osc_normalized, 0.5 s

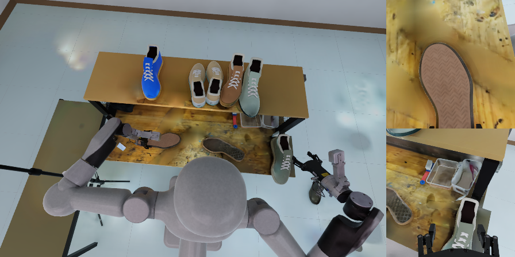R 252 -446 262, 75 27 -60, 34 -94 0, 69. L 325 306 42, 9 -35 -93, -99 5 -12, 69. Camera 50 46 1067, 34 2 -94, 9 -100 2

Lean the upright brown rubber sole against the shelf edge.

[0.000, 0.000, 0.000, 0.000, 0.000, 0.000, -1.00, 0.047, 0.000, -0.026, 0.000, 0.000, 0.000, -1.00]
